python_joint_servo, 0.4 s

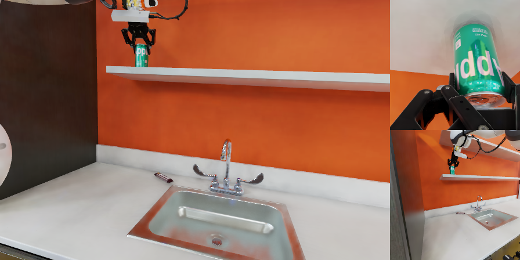R joints 12 23 0 -54 -1 110 -2, 758 155 587, 53 11 -84, -20 98 0, 58. Camera -78 -329 401, 95 25 -16, 26 -96 6
arm.servo_j([0.208, 0.395, 0.000, -0.942, -0.020, 1.922, -0.030])
arm.gripper.move(0.058)

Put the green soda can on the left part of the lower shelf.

arm.servo_j([0.219, 0.332, 0.004, -1.002, -0.019, 1.902, -0.018])
arm.gripper.move(0.088)
